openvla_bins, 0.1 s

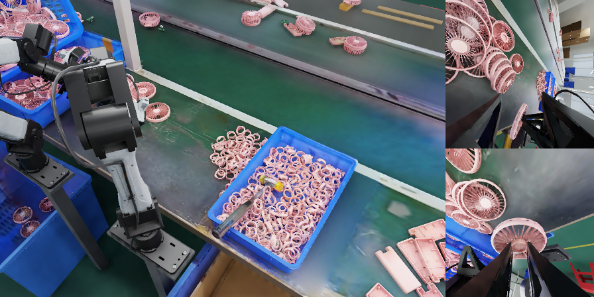R -326 -72 956, -32 40 86, 10 92 -39, 25. L -377 -184 1004, 77 25 58, 63 -43 -65, 65. Camera 775, 0 -66 -75

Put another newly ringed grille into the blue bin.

137 123 129 135 123 139 37 135 122 130 128 132 123 255
